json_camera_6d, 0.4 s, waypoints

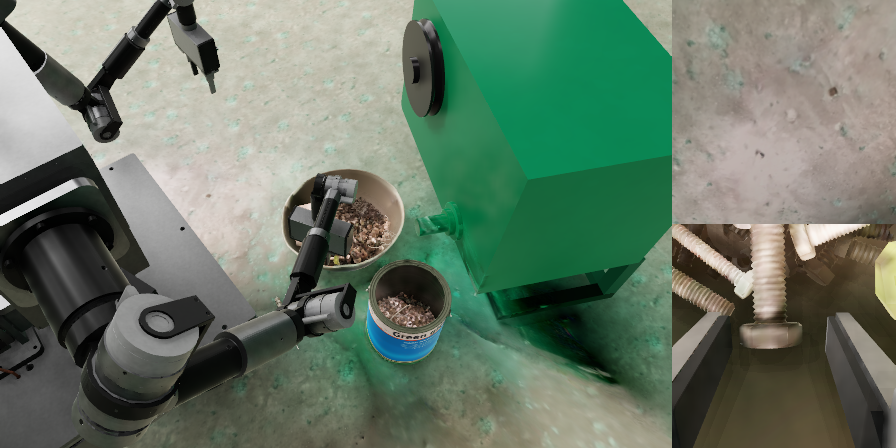R -38 91 1431, -1 60 80, 93 31 -22, 30. L -347 -379 1434, 1 56 83, 62 65 -45, 82. Camera 1294, 0 -57 -82
{"right": {"position": [-0.038, 0.091, 1.431], "rotation": [0.380, -0.736, 0.560, 0.925, 0.309, -0.222], "gripper": 0.030}, "left": {"position": [-0.347, -0.379, 1.434], "rotation": [0.787, -0.513, 0.342, 0.617, 0.648, -0.446], "gripper": 0.082}}

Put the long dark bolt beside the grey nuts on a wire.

{"right": {"position": [-0.038, 0.093, 1.435], "rotation": [0.372, -0.740, 0.560, 0.928, 0.309, -0.208], "gripper": 0.031}, "left": {"position": [-0.347, -0.378, 1.434], "rotation": [0.788, -0.513, 0.342, 0.616, 0.649, -0.446], "gripper": 0.082}}
